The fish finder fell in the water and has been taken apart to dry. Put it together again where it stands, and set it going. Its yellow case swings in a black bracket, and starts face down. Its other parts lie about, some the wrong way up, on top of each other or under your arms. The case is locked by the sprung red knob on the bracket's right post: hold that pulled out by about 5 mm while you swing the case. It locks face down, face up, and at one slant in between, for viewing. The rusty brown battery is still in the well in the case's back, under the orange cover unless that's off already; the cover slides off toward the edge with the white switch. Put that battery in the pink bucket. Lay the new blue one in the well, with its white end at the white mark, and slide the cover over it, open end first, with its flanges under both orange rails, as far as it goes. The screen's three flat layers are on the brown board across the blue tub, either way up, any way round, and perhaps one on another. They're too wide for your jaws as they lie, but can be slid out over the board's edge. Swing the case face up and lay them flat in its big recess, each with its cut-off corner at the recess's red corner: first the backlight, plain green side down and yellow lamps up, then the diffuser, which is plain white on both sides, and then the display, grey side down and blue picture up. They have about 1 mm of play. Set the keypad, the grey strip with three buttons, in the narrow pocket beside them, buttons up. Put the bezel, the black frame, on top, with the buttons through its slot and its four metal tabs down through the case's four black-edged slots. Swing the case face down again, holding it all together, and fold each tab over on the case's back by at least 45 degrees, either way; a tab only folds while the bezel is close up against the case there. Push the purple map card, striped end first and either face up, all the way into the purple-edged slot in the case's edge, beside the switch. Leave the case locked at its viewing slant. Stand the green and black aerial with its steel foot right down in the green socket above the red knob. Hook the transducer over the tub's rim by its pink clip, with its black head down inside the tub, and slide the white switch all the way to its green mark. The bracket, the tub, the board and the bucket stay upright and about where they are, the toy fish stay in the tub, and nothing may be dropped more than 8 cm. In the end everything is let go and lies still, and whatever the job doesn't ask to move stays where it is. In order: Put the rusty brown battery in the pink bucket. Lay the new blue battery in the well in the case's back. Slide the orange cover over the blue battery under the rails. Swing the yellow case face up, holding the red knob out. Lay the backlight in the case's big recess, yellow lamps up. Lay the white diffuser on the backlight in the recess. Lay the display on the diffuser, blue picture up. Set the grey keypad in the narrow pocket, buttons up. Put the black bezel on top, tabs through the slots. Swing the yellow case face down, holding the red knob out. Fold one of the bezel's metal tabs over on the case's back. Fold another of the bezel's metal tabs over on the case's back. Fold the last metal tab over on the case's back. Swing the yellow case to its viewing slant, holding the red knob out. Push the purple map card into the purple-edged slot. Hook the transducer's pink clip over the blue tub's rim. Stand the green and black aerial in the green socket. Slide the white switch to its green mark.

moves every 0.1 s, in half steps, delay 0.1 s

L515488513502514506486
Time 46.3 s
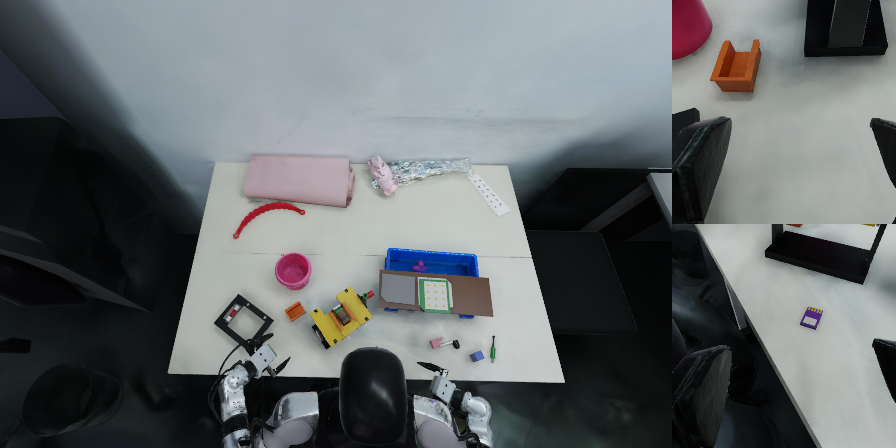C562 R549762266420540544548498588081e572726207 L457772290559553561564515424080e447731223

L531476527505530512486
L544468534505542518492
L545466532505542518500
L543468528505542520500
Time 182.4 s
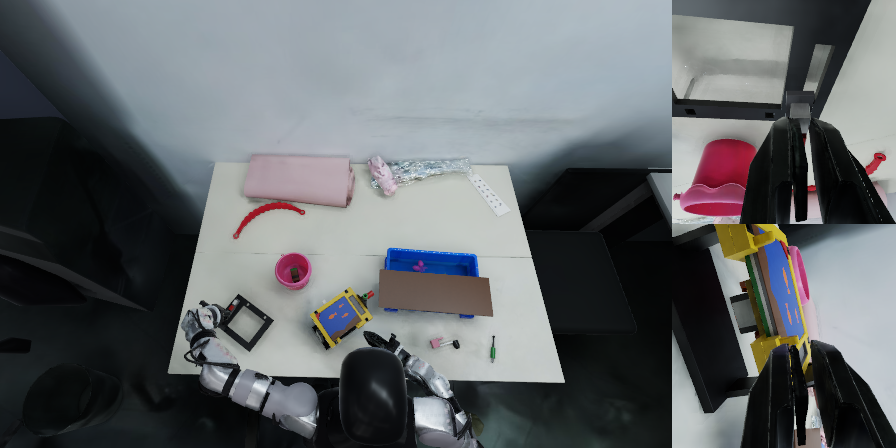C562 R519756295421520557505408538010e575741229 L420763314516592535410499543009e436697266

R518484503480500509500 L568502505497484488500
R518484507480502509500 L572498509499484486500
R522484507476500507500 L577492515503482486500
R526482507472500509500 L593484520505478484500
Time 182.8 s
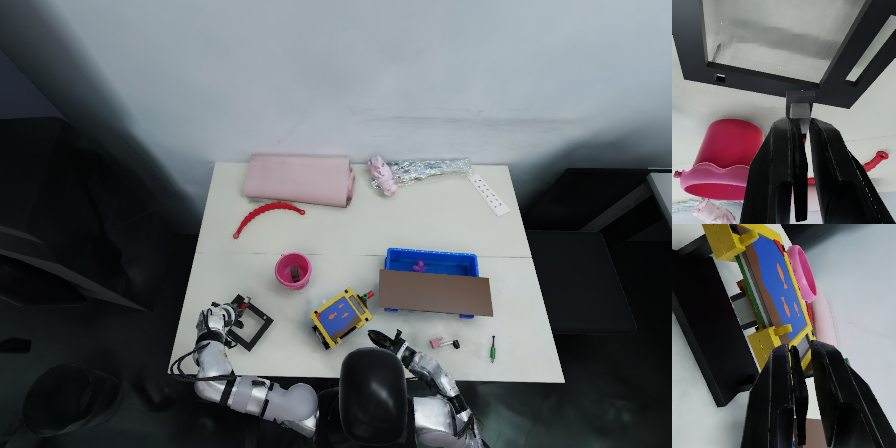C562 R521754296420523555508413549010e578739230 L429763315517591537406504533009e436693263

R520486507480500507500 L573490515503486488500
R520486507480500509500 L575488515501484488500
R522484509478500509500 L579486517503482488500
R529484511474500509500 L595480518503478484500
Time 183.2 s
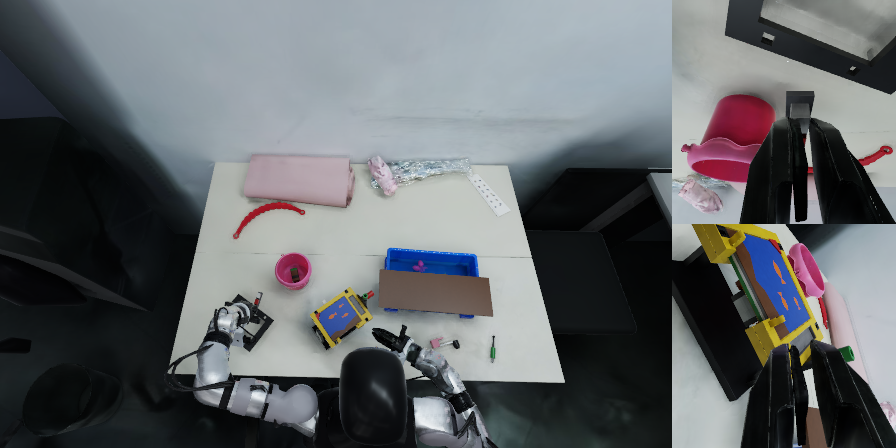C562 R524752296418527551511421560010e581737232 L440761318517590541403508521009e436692262

R522486509480502507500 L575486513503486486500
R522486509480500507500 L577484513501484486500
R525486511478500507500 L583482514501482486500
R529482513474500509500 L601478518501480484500
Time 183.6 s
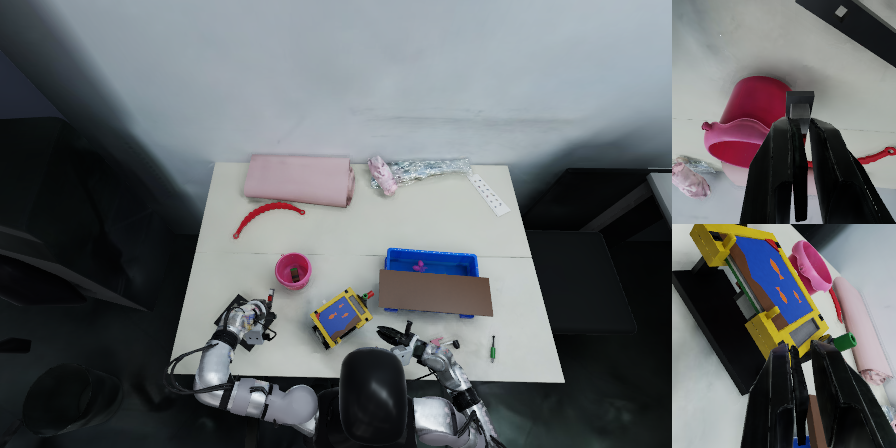C562 R527750297416530546513430570010e584735234 L451759319516588544401514508009e436691263

R525486511480502507500 L581482512501486486500
R523484511480502507500 L581482510499486486500
R525484513478502507500 L585480510497482486500
R531482515474500507500 L601476512495480484500
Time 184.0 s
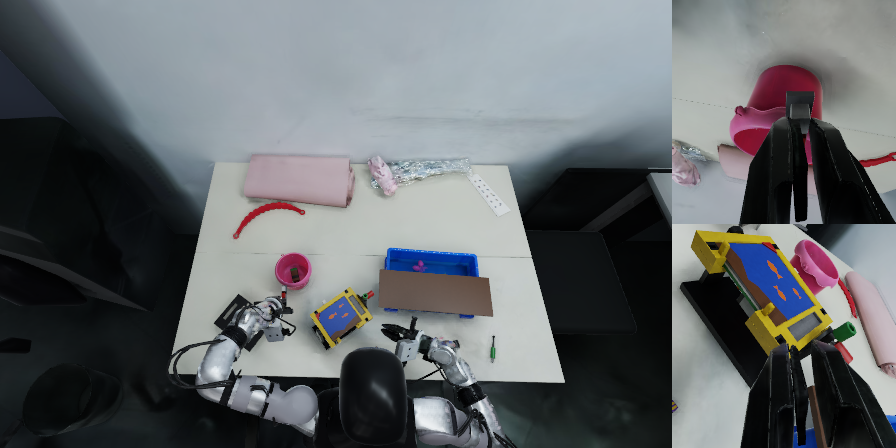C562 R530748298415532541516441579010e586732236 L463757321516588545402520496009e437691266

R525486513482502507500 L578480507497486486500
R525484513482502507500 L574480505495484486500
R527482515478502507500 L582480504493482486500
R531478517474500507500 L598478504491480484500
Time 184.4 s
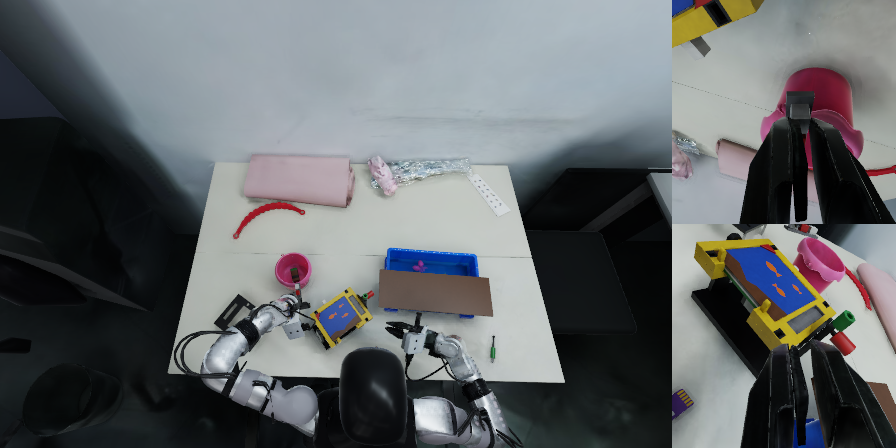C562 R534746299413535535517455587010e588730239 L477755322516589542405526482009e440692271

R525482515482502507500 L570480503493486486500e515512529
R527482515482502507500 L570480501493486486500e517516531
R529482517480502507500 L580476502493482486500
R533478521474502507500 L600468506495478484500
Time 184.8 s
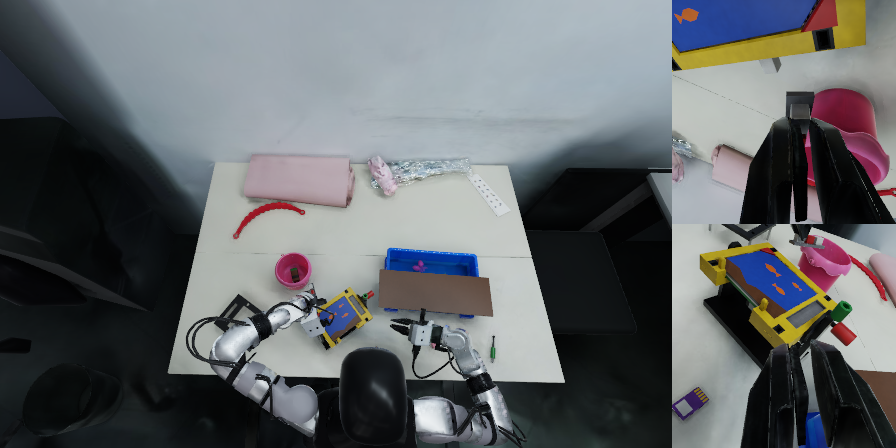C562 R537745301411535530518468593010e589728242 L488754322517591539410530469009e444694278

R525482517482502507500 L572476499495486488500
R527480517482502507500 L568486493496484492500
R527480517480502507500 L573494487496482496500
R531478519476502507500 L591496480496482496500
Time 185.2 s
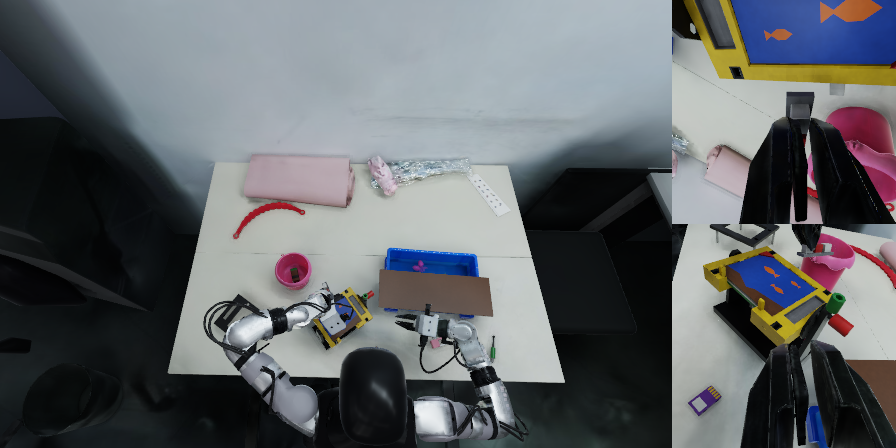C562 R540743302410535525519479596010e590726245 L498754321515592536414530459009e450696285

R525482515482502507500 L565492487498484496500
R523482515484502507500 L551494486500486498500
R521482513488502505500 L545498484500490500500
R521482515488502505500 L547500484502492502500
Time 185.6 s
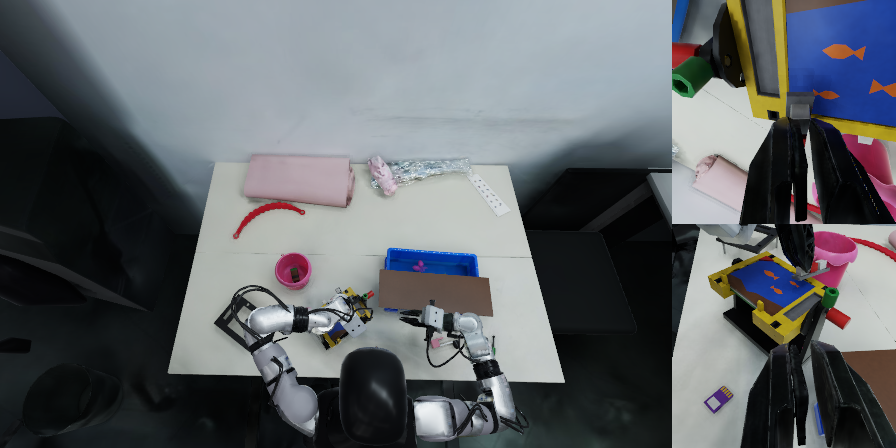C562 R542741304409535521519491598010e590725248 L507755318511593535418528450009e459699291

R521484513492502502500 L539498486502494502500
R519484511494504502500 L532498489502496502500e535516512
R516484509496504502500 L528496491502496500500e526514509
R513482511498502502500 L528492495
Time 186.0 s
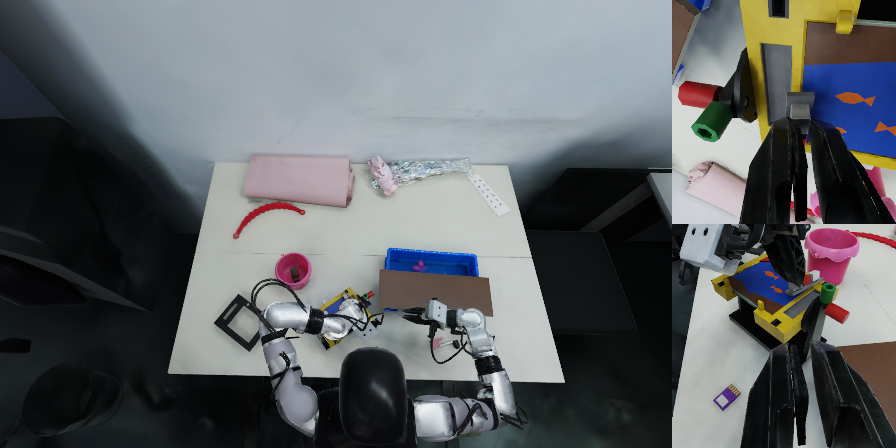C562 R544741305408535519519497598010e591724250 L511757315505594534420524445009e466701294

R513482511498502502500 L528490497504500496500
R513484511 L526490495
R512484509498502502500 L528492495502500498500
R513484511 L528492493
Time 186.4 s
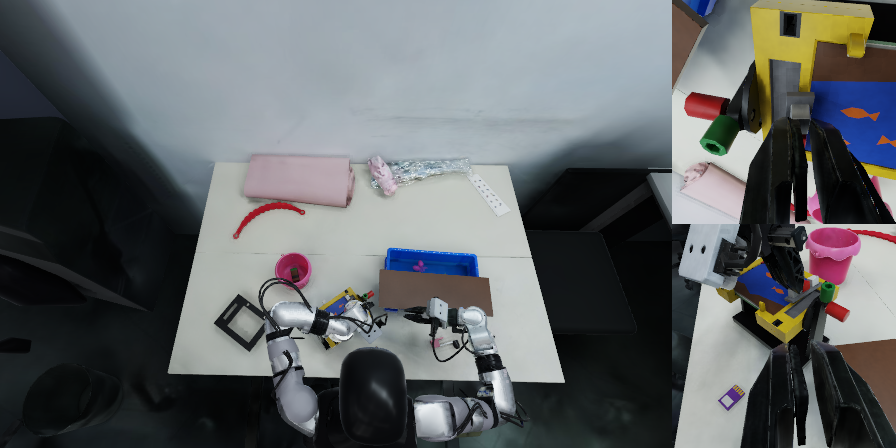C562 R545740305408534517519501598010e591724251 L513758314504594534421524443009e470702295

R512484509 L524490495
R512484509 L518490495
R510484508 L516490497504504496500
R508484508 L516490497504504496500
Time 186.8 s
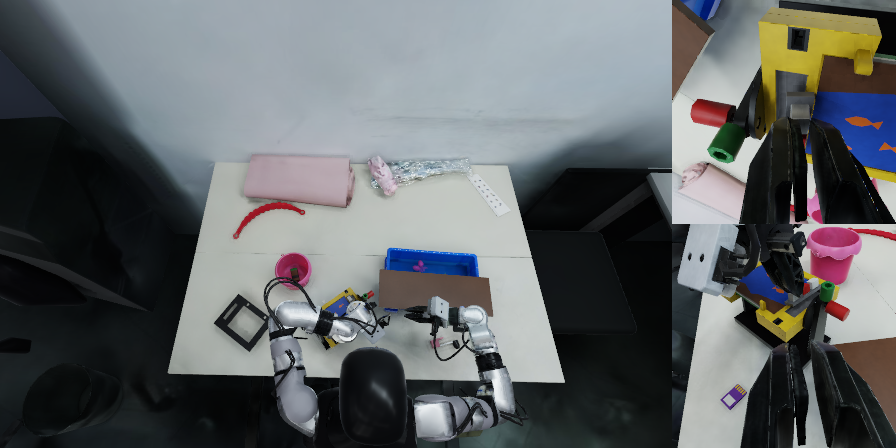C562 R545740305408534517519502598010e591724252 L514758314503594534422524442009e471703295

R508484510 L516490497504506496500
R508484508 L516490495502506496500
R506486508 L514490497502506498500
R504490504 L510492498
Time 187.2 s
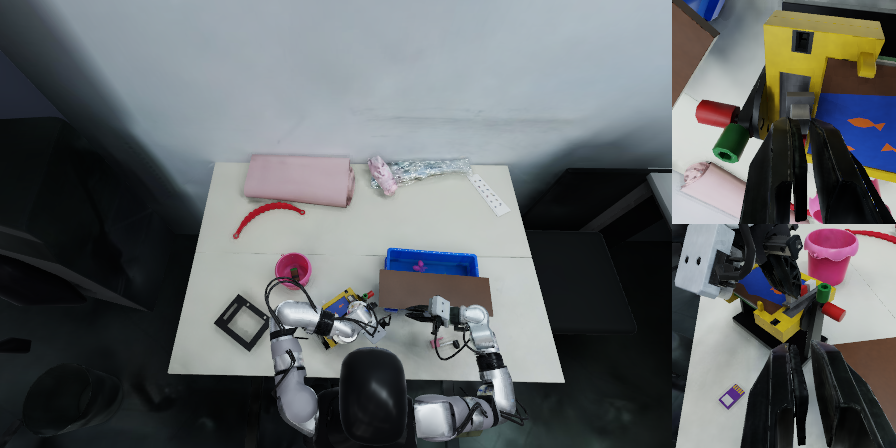C562 R546739306408534518519501598010e591723252 L515757314504594535421525443009e472703295

R502496502 L504496498
hold
hold
hold
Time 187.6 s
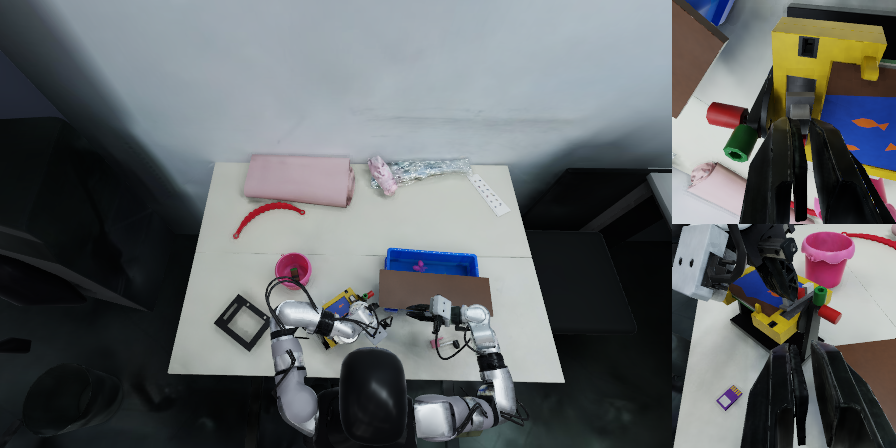C562 R546738306408534519520500598010e591723252 L516757314505593535421525445009e472702295

hold
L500502500500500498490
L500502498
L500506498
L500510498
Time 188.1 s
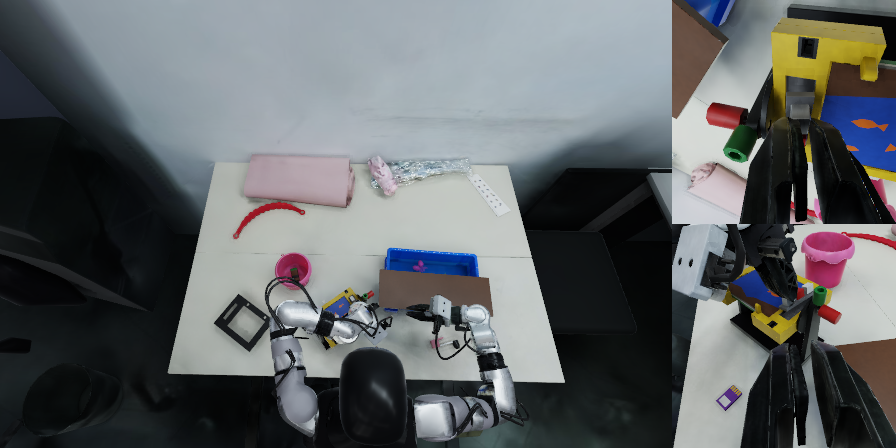C562 R546738306408534519520500598010e591723252 L516757314506593535421526445009e472703295

L500512500
L500514500
L498510500
L498506500
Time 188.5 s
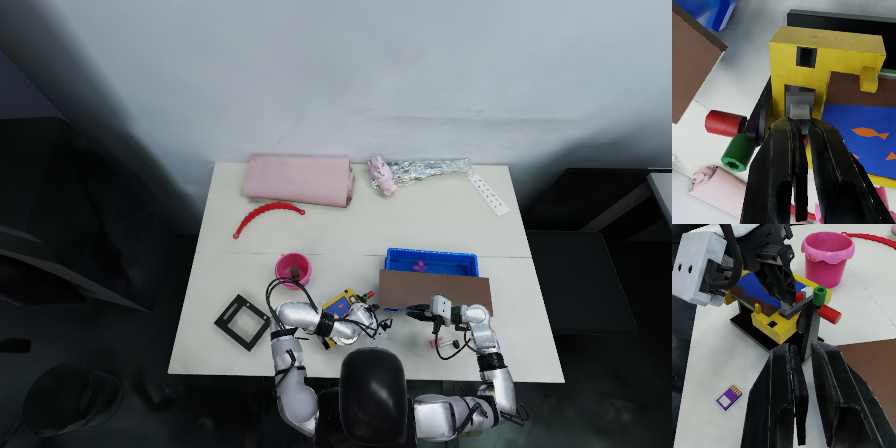C562 R546738306408534519520500598010e591723252 L516758313506593535421526445009e472703295

L496504500
L496504500
L496504500498498506492
L496504500495496512492
L498506500491496524492
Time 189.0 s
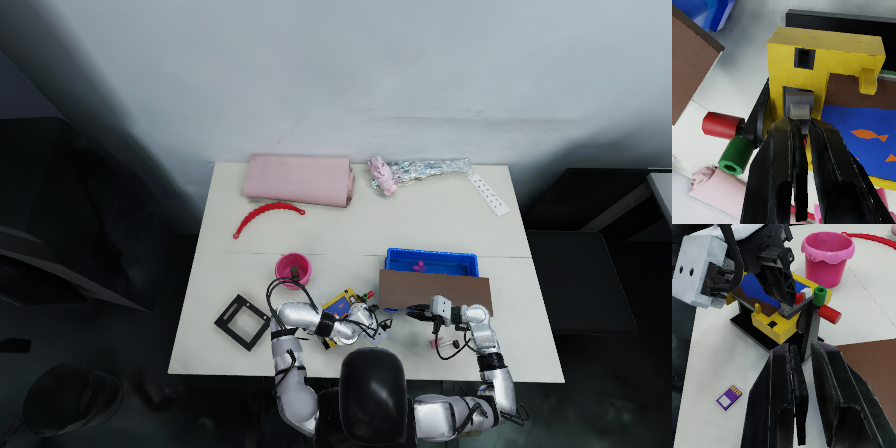C562 R546738306408534519520500598010e591723252 L516759314502594534420522444009e475703296

L500508500487496533492
L500512500488496535492
L498512502490496534492
L496510502493498522492
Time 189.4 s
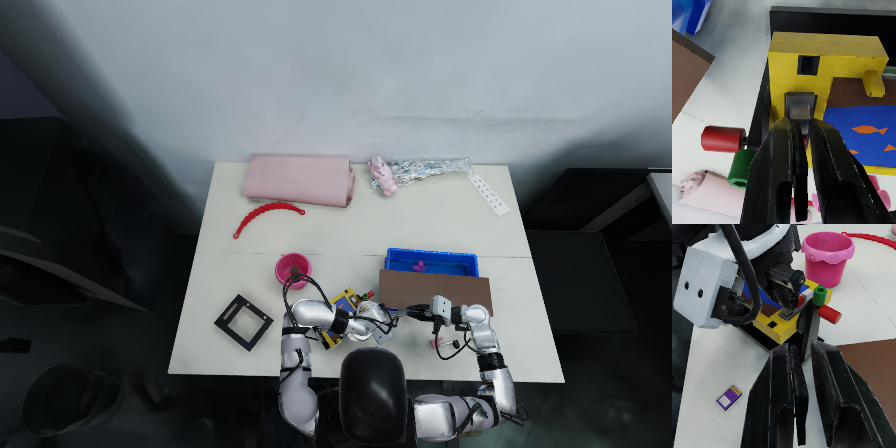C562 R546738306408534519520500598010e591723252 L517759313485594530418505443009e481702296

L494508500494498510492
L494508500
L496508498
L496506498
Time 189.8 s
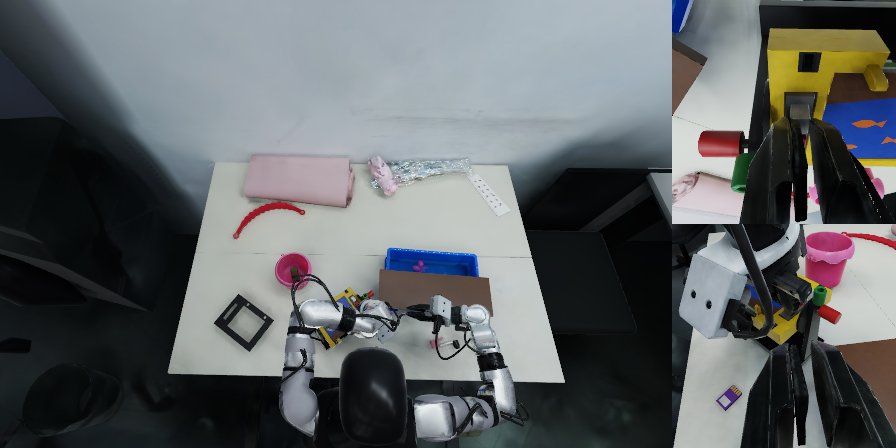C562 R546738306408534519520500598010e591723252 L517760314481594528418501442009e484701296

L498504498
hold
hold
hold
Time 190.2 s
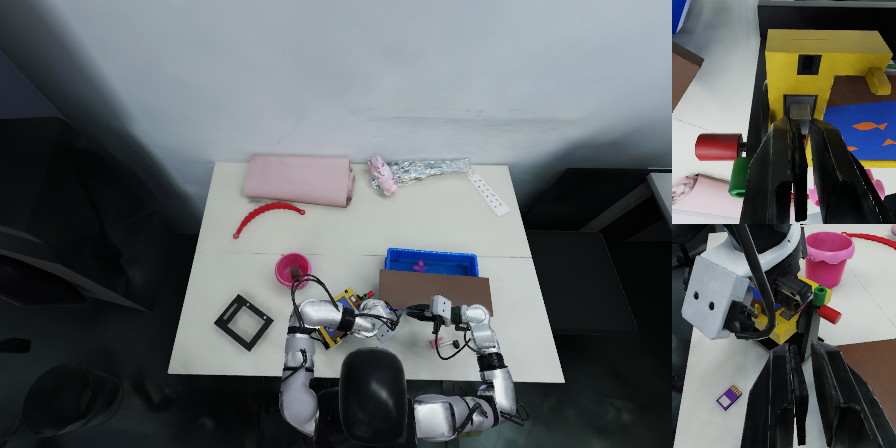C562 R546738306408534519520500598010e591723252 L517760314481594528418501442009e484701296

hold
L502488496500500500540
L504476492500500500540
L493458480498500494540
L487446475497498484524
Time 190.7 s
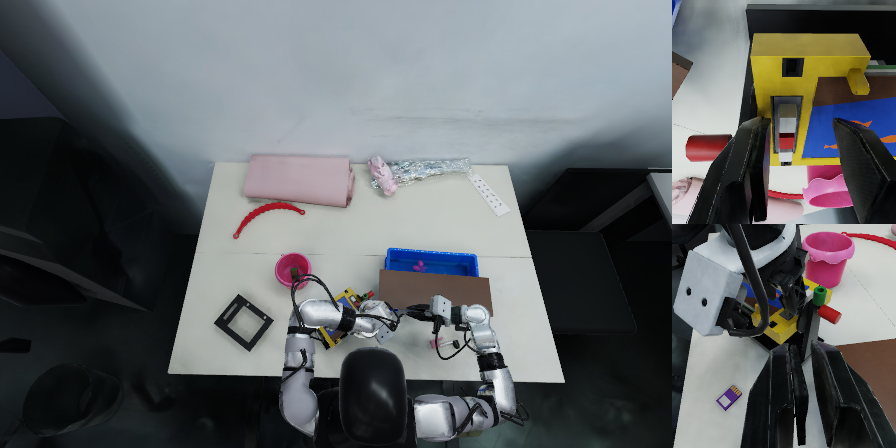C562 R546738306408534519520500598010e591723252 L516758312481595526418499442050e481699296

L460454466493496476511e426456493
L446470456489496470500e403468486
L448484460489498474500
L448492462489498476500
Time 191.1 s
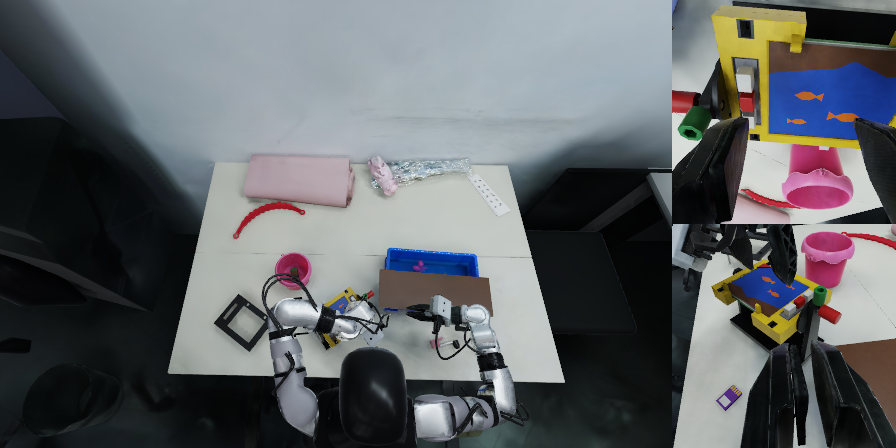C562 R546738306408534519520500598010e591723252 L506752307493598520422507437061e468695293

L443494471489496478500
L437494473489494478500
L437502487493490484500
L438510499494488490500
